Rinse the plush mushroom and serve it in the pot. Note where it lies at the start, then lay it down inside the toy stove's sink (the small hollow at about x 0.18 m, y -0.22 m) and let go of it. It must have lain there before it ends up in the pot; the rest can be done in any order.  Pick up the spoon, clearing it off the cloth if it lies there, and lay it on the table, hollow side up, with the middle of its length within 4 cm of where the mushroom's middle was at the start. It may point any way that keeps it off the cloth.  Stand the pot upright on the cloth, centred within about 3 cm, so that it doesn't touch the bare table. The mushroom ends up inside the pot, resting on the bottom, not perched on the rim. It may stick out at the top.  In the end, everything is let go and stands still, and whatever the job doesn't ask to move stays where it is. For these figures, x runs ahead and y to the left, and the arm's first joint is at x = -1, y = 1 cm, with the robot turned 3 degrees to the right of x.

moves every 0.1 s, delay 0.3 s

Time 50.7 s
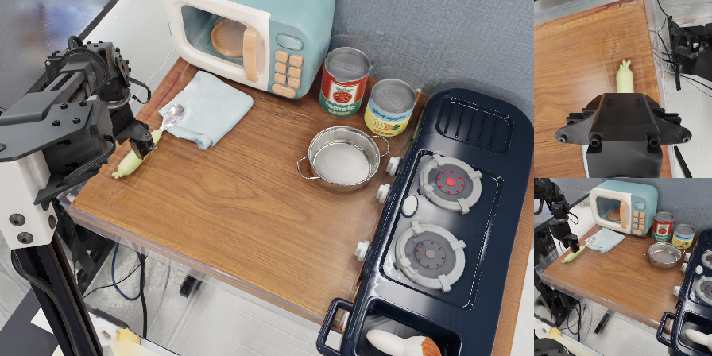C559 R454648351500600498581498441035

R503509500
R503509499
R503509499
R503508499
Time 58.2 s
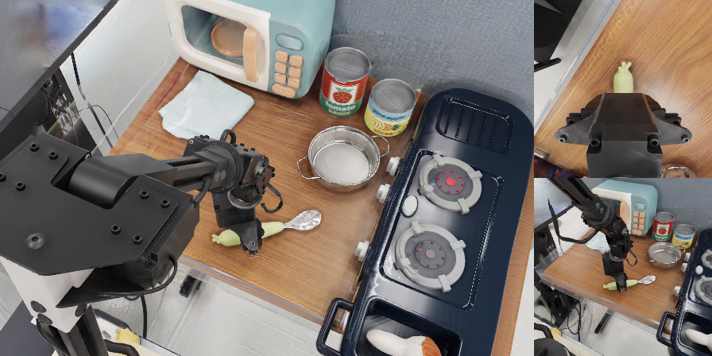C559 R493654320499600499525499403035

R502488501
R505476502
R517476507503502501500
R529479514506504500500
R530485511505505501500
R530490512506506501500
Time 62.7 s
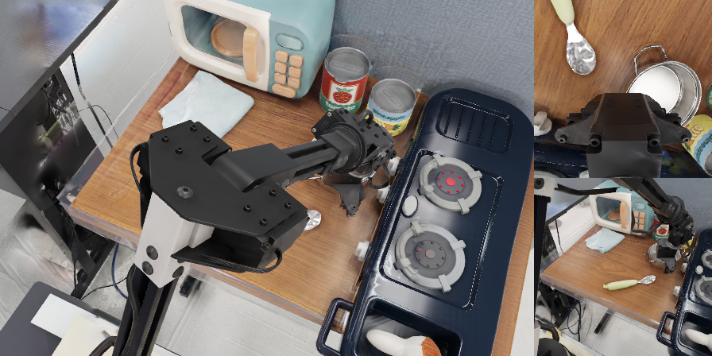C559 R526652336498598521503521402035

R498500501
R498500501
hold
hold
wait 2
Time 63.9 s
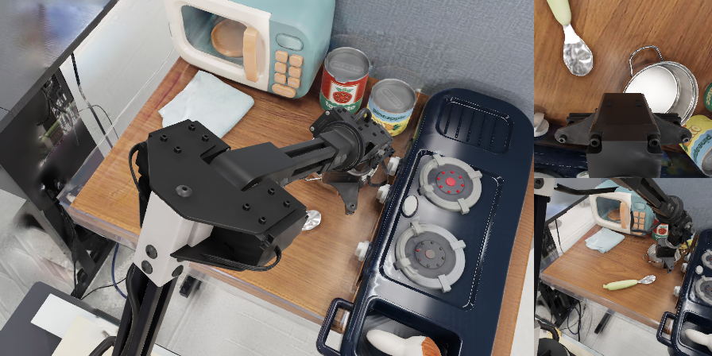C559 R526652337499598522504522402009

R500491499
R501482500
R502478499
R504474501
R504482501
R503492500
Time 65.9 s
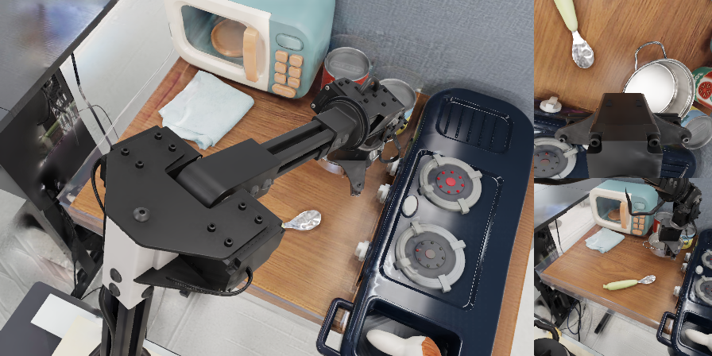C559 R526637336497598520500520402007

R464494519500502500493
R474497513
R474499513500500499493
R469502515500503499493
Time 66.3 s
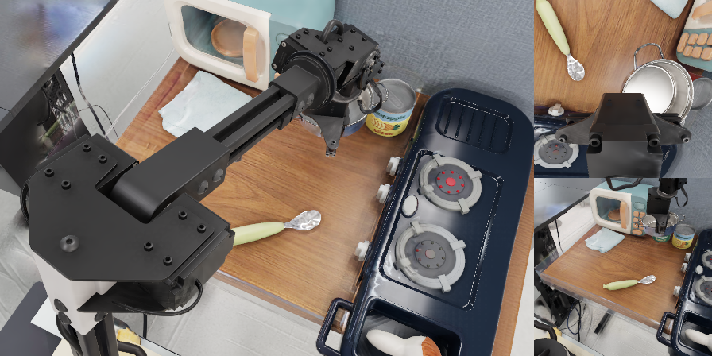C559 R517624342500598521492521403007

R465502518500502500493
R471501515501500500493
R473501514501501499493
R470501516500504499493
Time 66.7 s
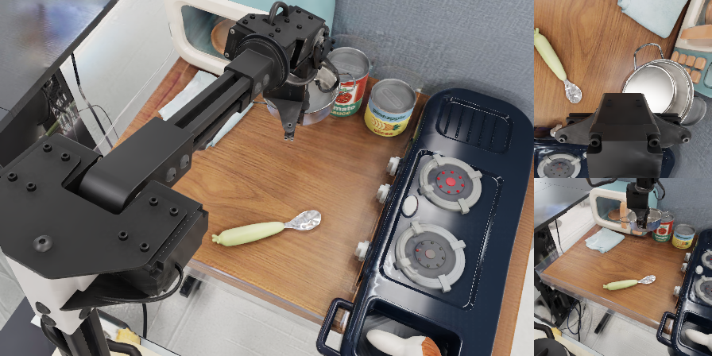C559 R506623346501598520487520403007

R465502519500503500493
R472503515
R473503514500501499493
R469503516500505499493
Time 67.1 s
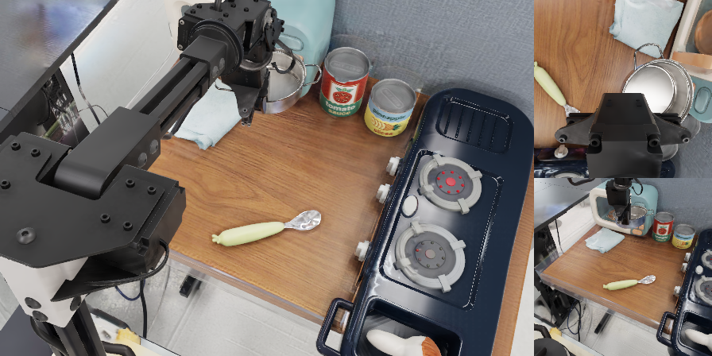C559 R495623351503598520480520404007

R465503518500504500493
R471503514
R476513511499502500493
R476521512499506500493
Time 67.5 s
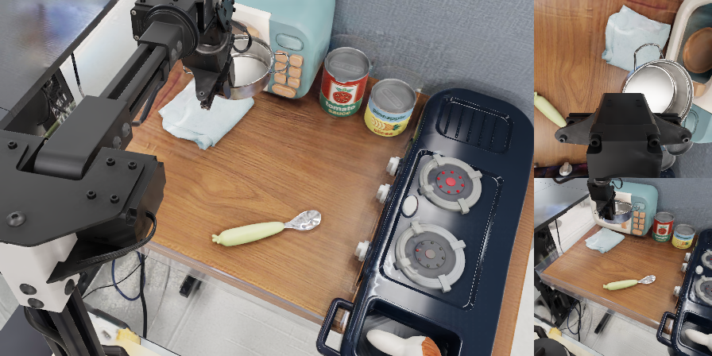C559 R484623357505598521474522406007

R473527514499505500493
R479519511
R489523505500503499493
R497531502500506499493
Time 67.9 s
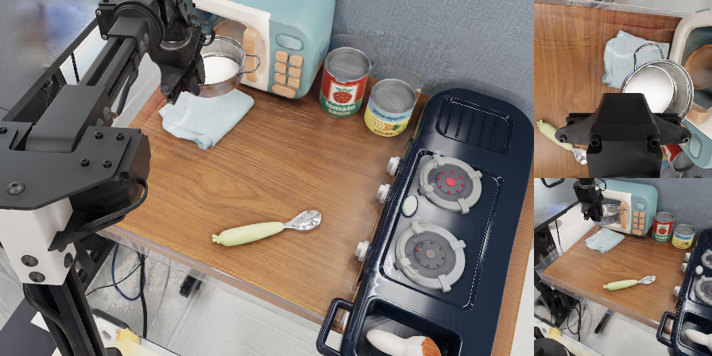C559 R474628361506598519466520408007

R498533500499505500493
R498531498498505500493
R499521499499503500493
R499517499
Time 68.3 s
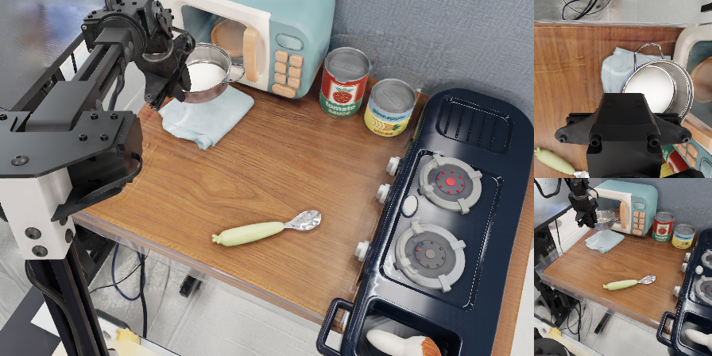C559 R470636364508598521461522411007

R499515500500501500493
R499515499
R499514499
R499512499
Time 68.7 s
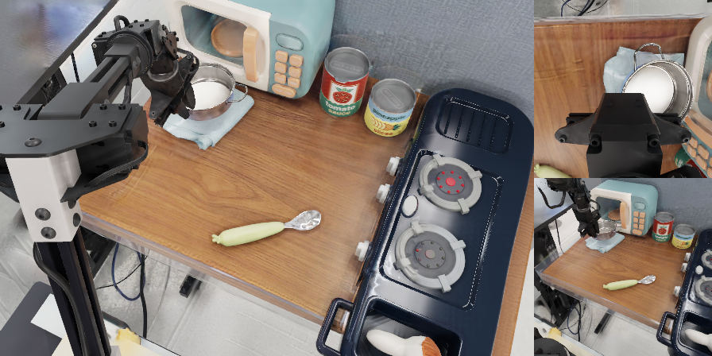C559 R470643364509598519456521413007

R499511499499500500493
R499512499
R499512499500501500493
R499509499
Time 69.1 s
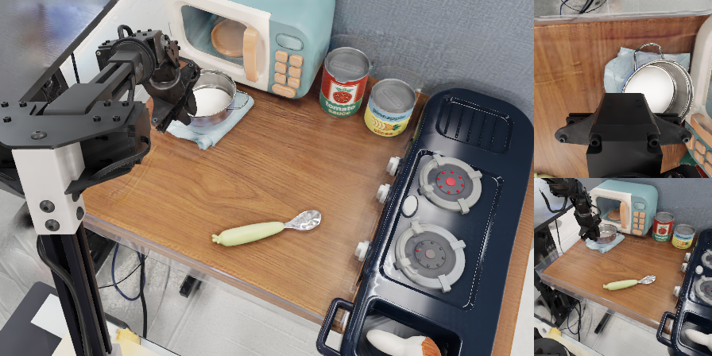C559 R470647364509598519455521413007

R498508497
R498508497
R499507497
R499507497
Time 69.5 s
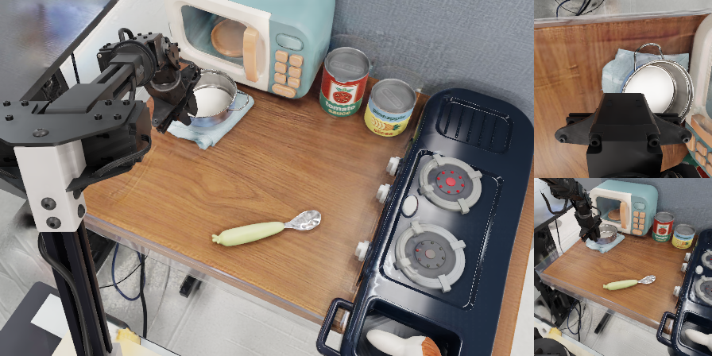C559 R470648365509597521454523414007

R499507497
R499507497
R499506498
R499505498
R499504498
R499503498
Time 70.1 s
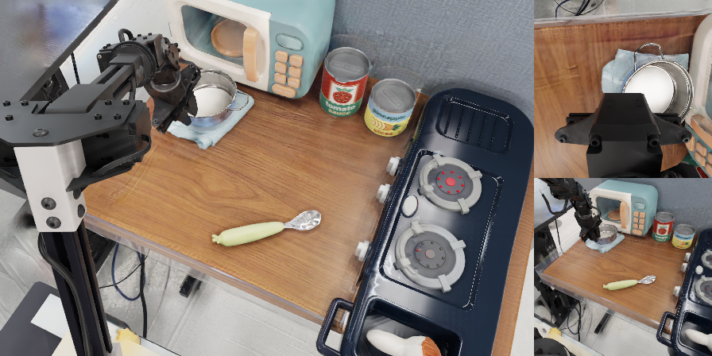C559 R470648365509597521454523414007

R499503499
R499503499
R499502499
R500502499
R500502499
hold
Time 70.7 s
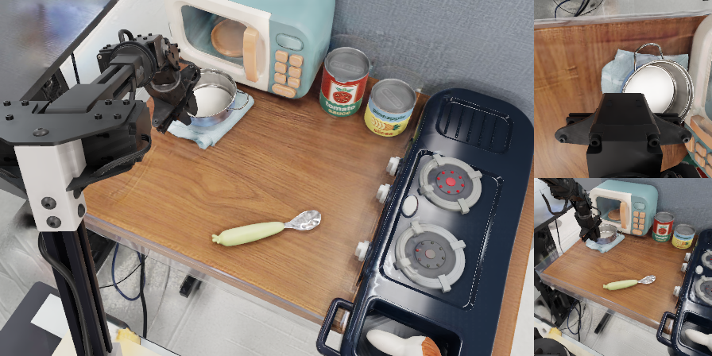C559 R470648365509597522454524414007

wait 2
R500501499499500500527
R500501499499500500527
R500498501500500500520
R501488506504500500500
R502488506504500500500
R501491504
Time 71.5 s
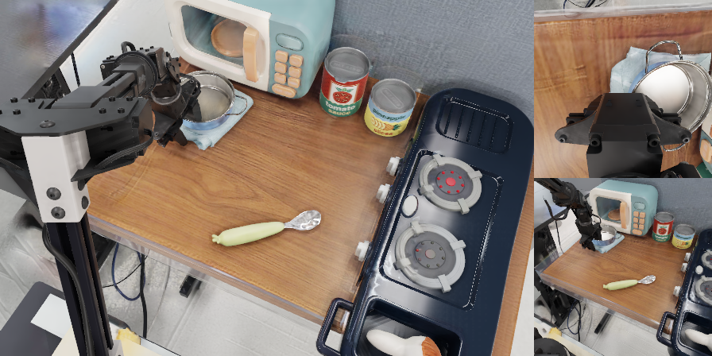C559 R469654362509598515455518413031

R501496502
R501483496
R501470491
R509471482500500499500
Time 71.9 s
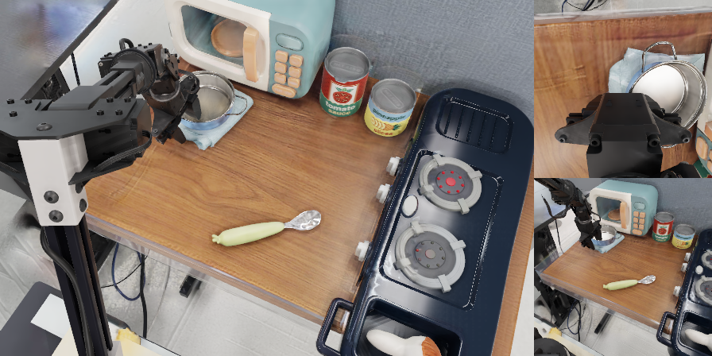C559 R469652363509598517455520413033

R517481475
R521488470498500500500
R517491480
R518494481499501500500
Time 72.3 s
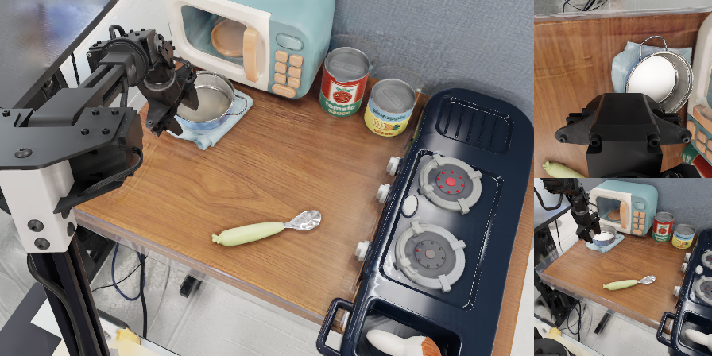C559 R470643358510598518456521413033

R521497474
R525497470498501500500
R519497479
R518496481
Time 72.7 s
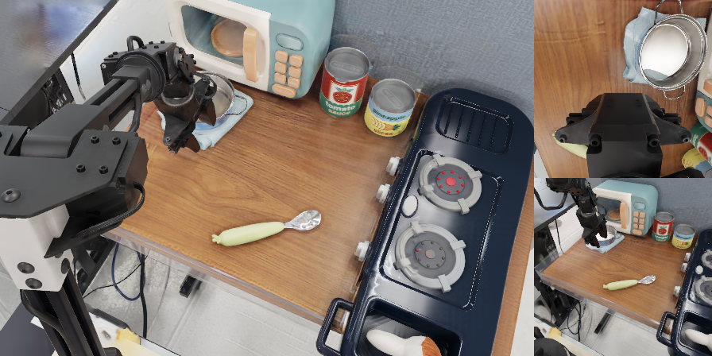C559 R478640349511598515457518412033

R521497475499500500500
R526497471
R519498479
R519498479499502500500
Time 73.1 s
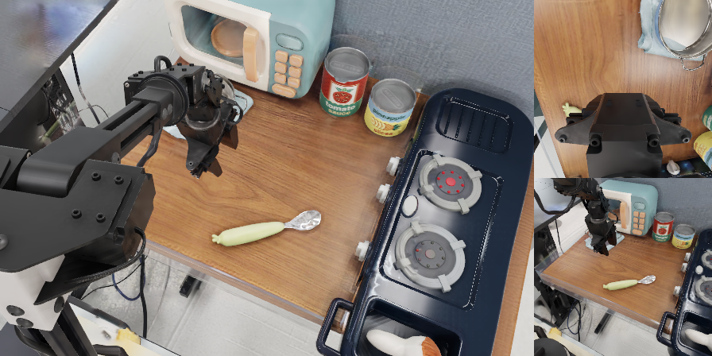C559 R485640340511599512457515411033

R521497475
R524497470498502500500
R518498478
R519498478499501500500
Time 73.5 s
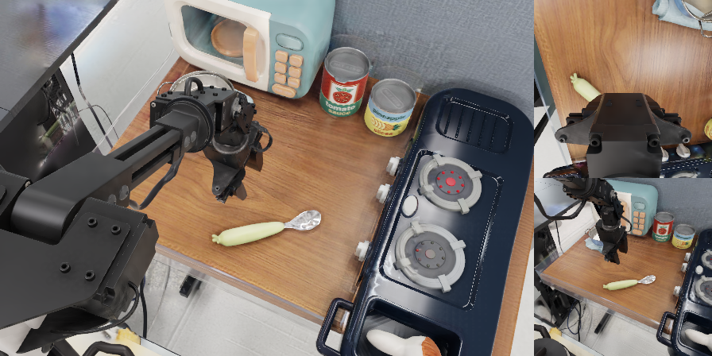C559 R494639330511599510458514410033

R521498473498500500500
R524498469
R517498478499502500500
R518498477498502500500
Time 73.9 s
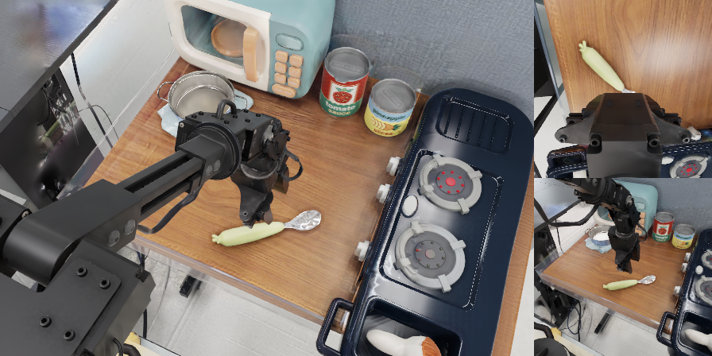C559 R503638320512599508459512410033

R520498473497500500500
R524498468497502500500
R517499476498502500500
R517499476497502500500
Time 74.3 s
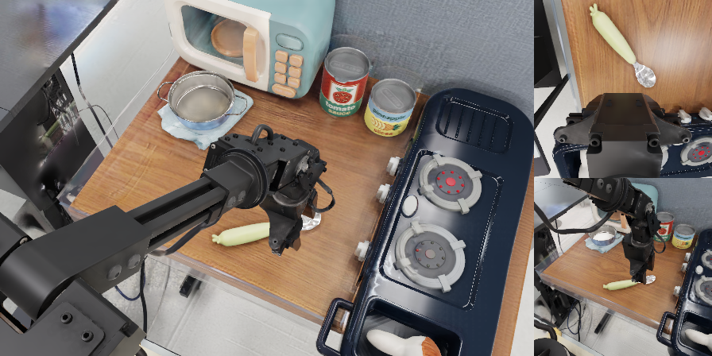C559 R510637313512599506459511409033

R520499472497501500500
R525498468497502499500
R518498475497502499500
R518499476497501499500
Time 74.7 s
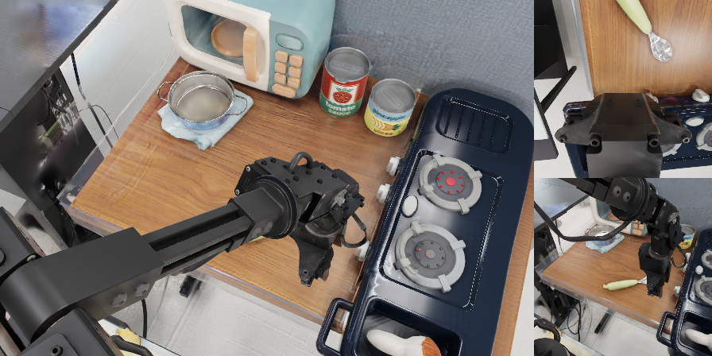C559 R517637303511599503458508409033

R519499475496500500500
R519499475496501500500
R516501479497501500500
R512501484
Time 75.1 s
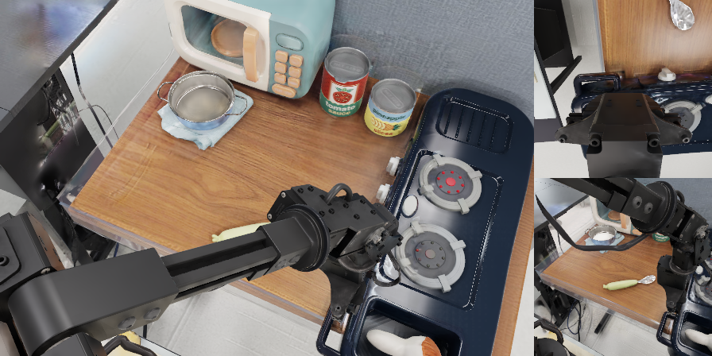C559 R525636294513599499458505409033

R509504488498500500500
R507506491
R505507493498500500500
R505507494
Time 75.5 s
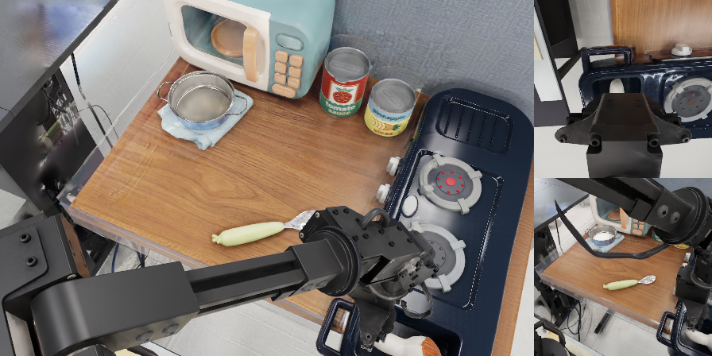C559 R530635287513599496457502410033

R505506494498500499500
R506506494
R505506495
R504505495
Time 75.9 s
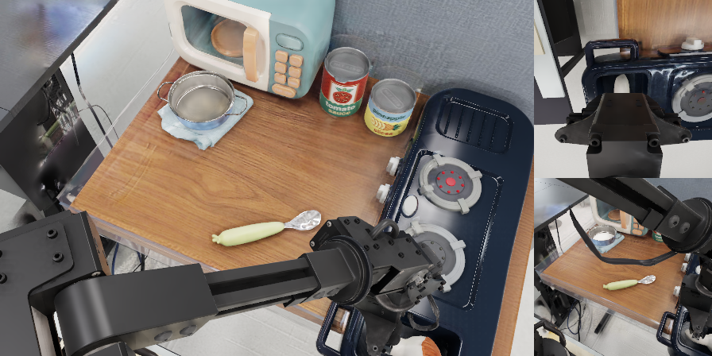C559 R532638285513599494457500410033

R503502497
R502501498
R502501499
R502501499
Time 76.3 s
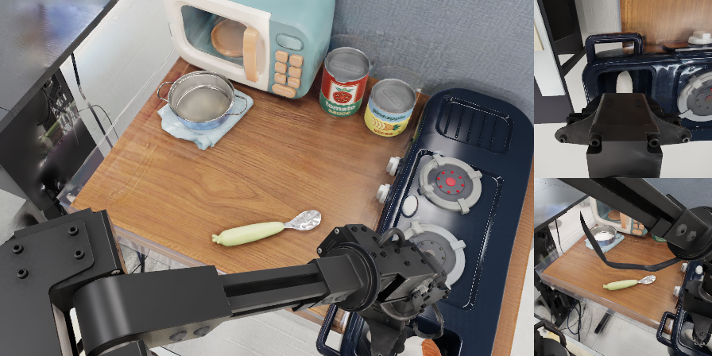C559 R533639283513599493457499410033

R502501499
hold
hold
hold
hold
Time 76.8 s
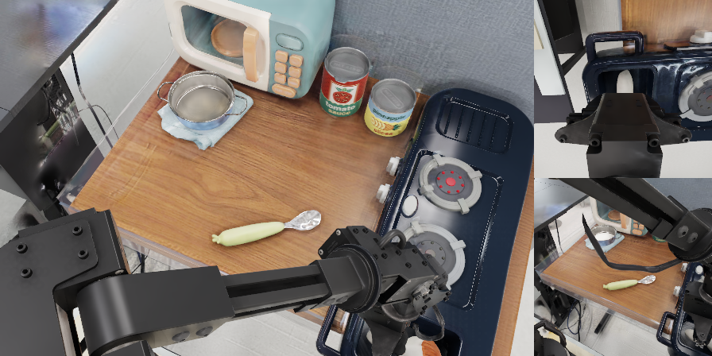C559 R533640283513599493457499410033

hold
R500508500
R500514500
R498516499
R497511499
R497509499
R498509499
R497510499
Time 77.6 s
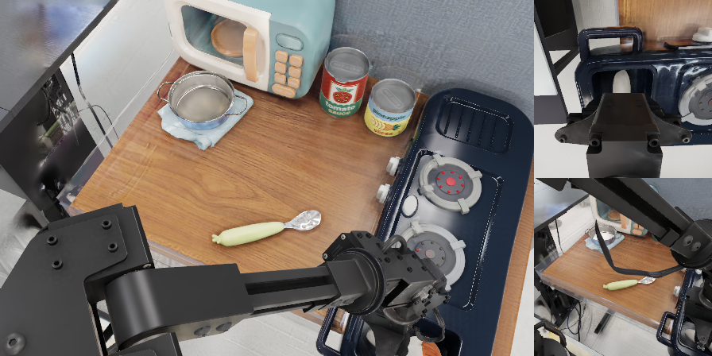C559 R535643283515599493459500409033

R497509499
R497509499
R497509499
R497507499
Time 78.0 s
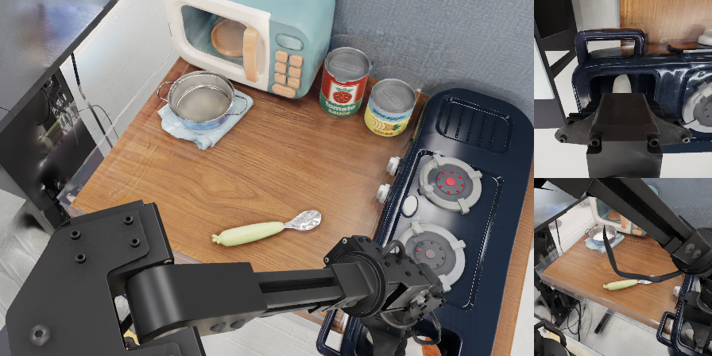C559 R535647283515599493459500409033

R497504499
R498502499
R498502499
R498501499
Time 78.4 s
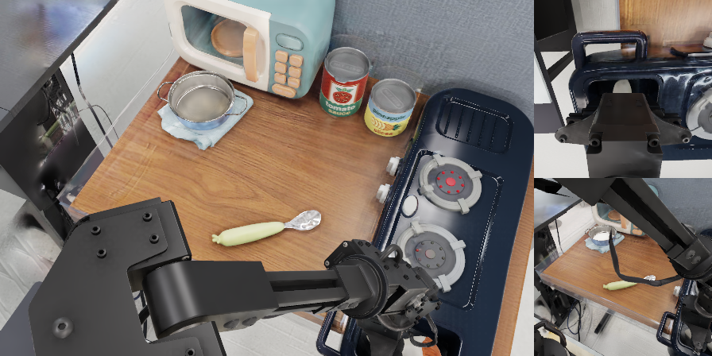C559 R535649283515599493459500409033

R498501499
hold
hold
hold
hold
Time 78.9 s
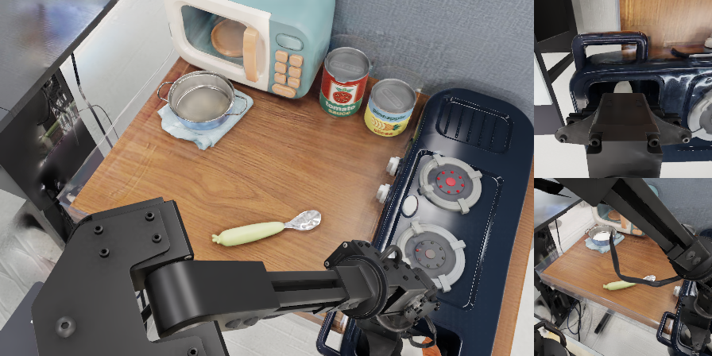C559 R534649283514599493459500409033

R500500500499500500466
R500500500499500500466
R500500501500500500480
R500500501500500500484
R500500500500500500484
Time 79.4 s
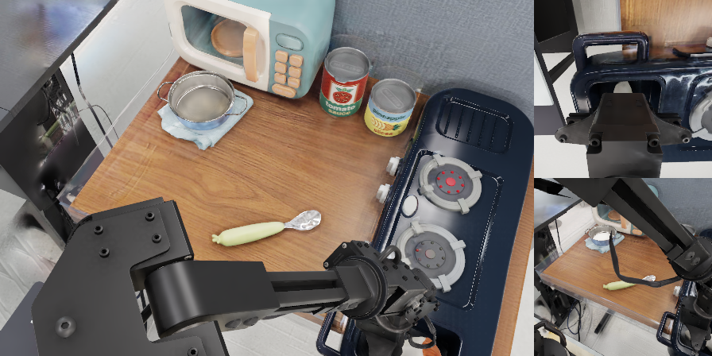C559 R534649283514599492458499409018

R499500500500500500484
R500486501
R501472501
R503464500
R505462501
R503476502
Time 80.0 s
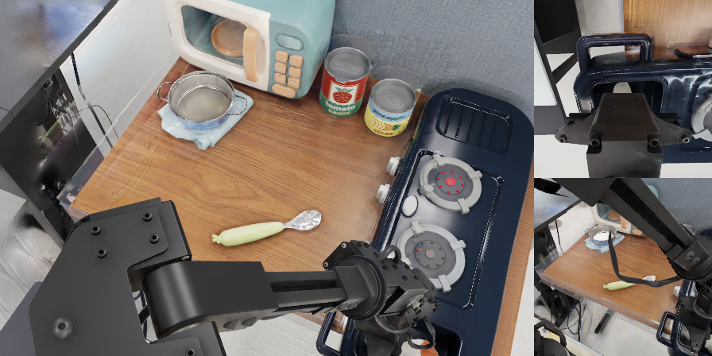C559 R533648282512599491457497410016

R502490502
R500497501
hold
R500498501
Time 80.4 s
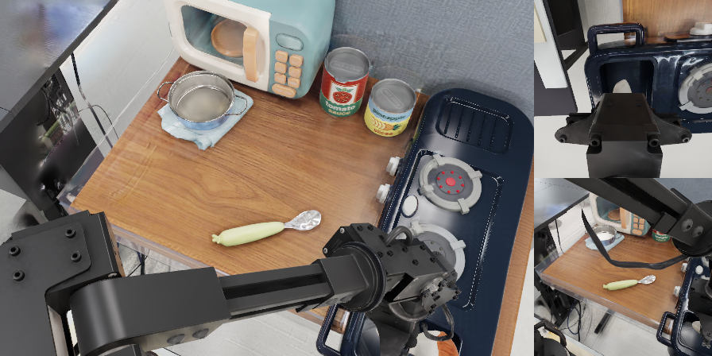C559 R535637282514599491457498410016

R500498501
hold
hold
hold
hold
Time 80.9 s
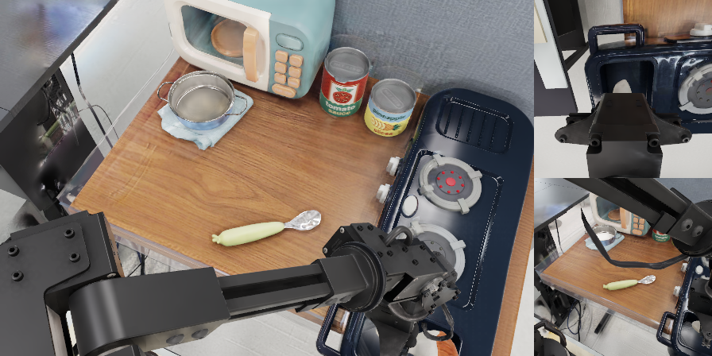C559 R534637282513599491457498410016

hold
R494493509
R489485517500499501490
R485487527
R482494532501498499490
R479499533500497500490
R486500521
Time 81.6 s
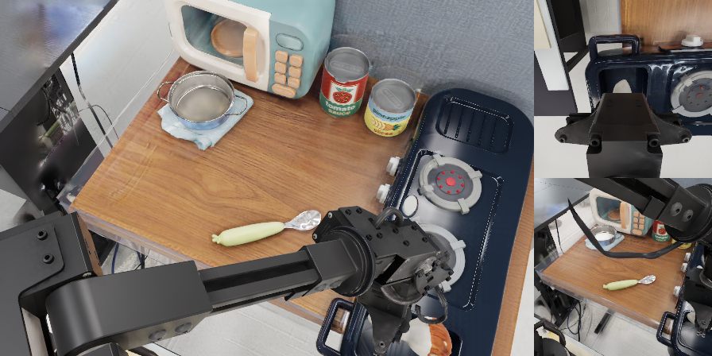C559 R532634286512599491458497409016

R486501521500497501490
R482501526
R478502531500498501490
R485502521
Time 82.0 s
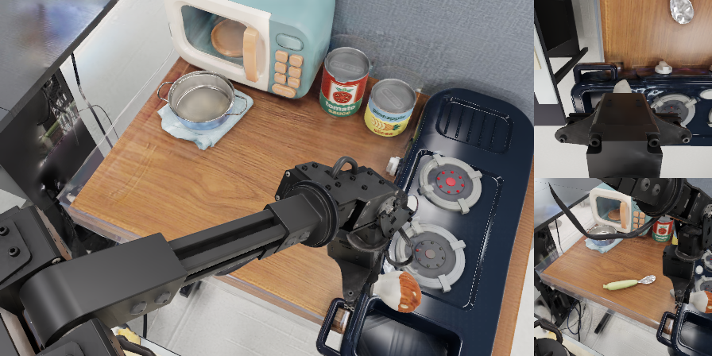C559 R525632297513599492460498408016

R486501522501497501490
R482502527
R478503532500498501490
R485503521
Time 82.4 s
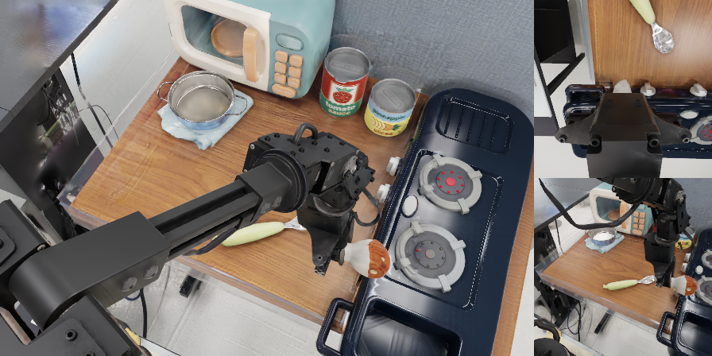C559 R518632306513599494462499407016

R485503521499498501490
R482502527500499502490
R478503533500497502490
R485503521
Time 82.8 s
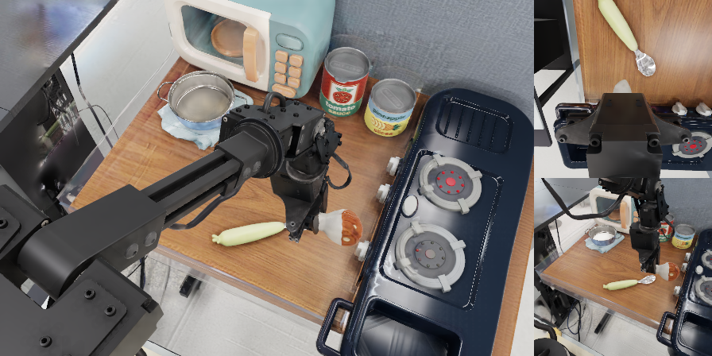C559 R512632315512599494464499407016

R485503520
R482502526500499501490
R478503531500497502490
R484504520
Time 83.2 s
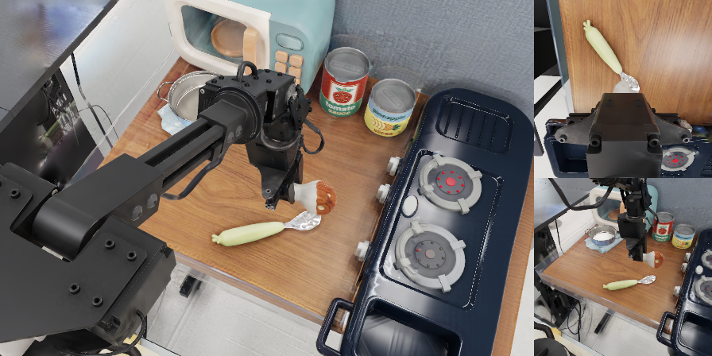C559 R505632325511599495466499406016

R485504520500498501490
R482503526
R478503532500498501490
R484504520
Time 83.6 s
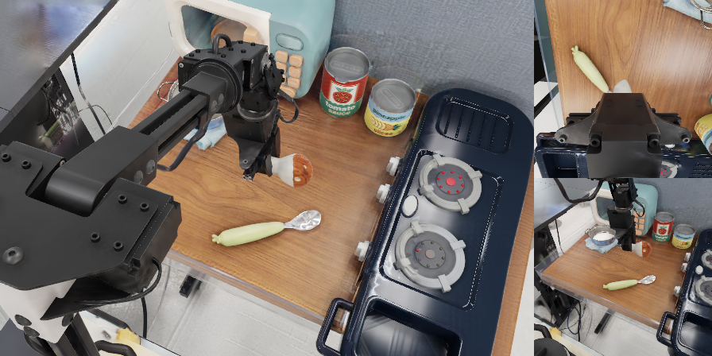C559 R499632334510599496469499405016

R485504520500498501490
R482503525500499502490
R479504531500498502490
R484504520
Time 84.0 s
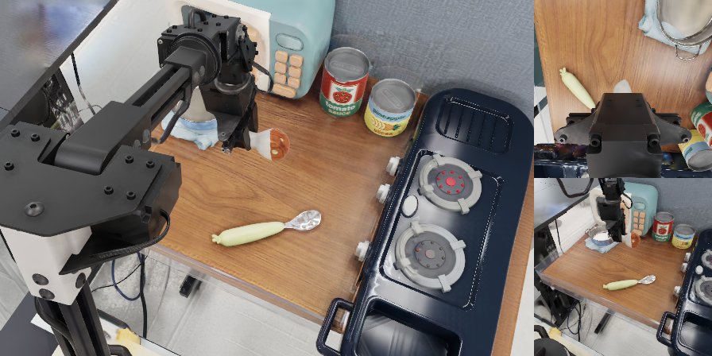C559 R492632344509600497471499404016

R485505519499498501490
R482504525499498502490
R478504531500498502490
R484505519
